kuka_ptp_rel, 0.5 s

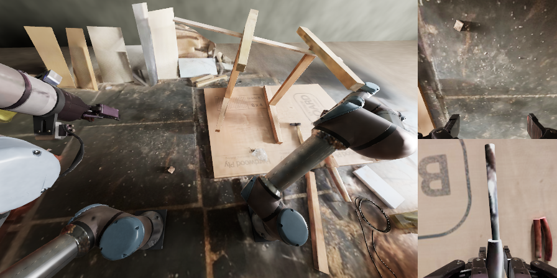R joints 36 -39 54 -105 -90 -139, 586 -877 92, 0 1 -100, -100 6 0, 25. L joints 72 -126 112 -102 -82 -16, 372 365 435, 46 -1 -89, -1 100 -1, 88. Camera 71 16 771, 51 -5 -86, -5 -100 3

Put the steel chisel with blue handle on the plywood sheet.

R: PTP_REL {A1 -0.13, A2 1.24, A3 1.12, A4 -2.27, A5 0.14, A6 -0.20}
R: GRIP(4.5)
